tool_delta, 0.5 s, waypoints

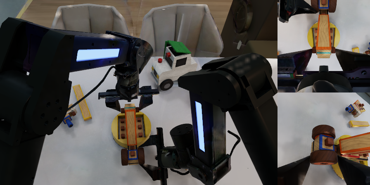R 10 631 268, -72 62 31, -6 -50 86, 51. L -28 528 379, 0 100 7, -100 1 -7, 57. Camera 702, 0 76 64, 100 0 0

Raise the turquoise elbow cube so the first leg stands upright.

R500500500500500500460 L536500484500504500460
